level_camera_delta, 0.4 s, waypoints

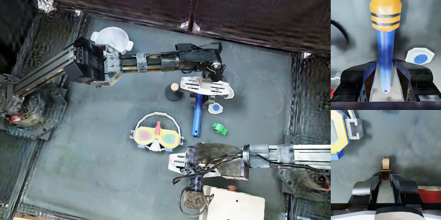R 91 695 5, 1 99 -13, 99 -3 -13, 11. L 121 707 215, -3 97 -26, 99 -1 -13, 21. Camera 727, 1 96 27, 100 -1 0

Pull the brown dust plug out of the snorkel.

R417473483499500502489 L493482499500498498479
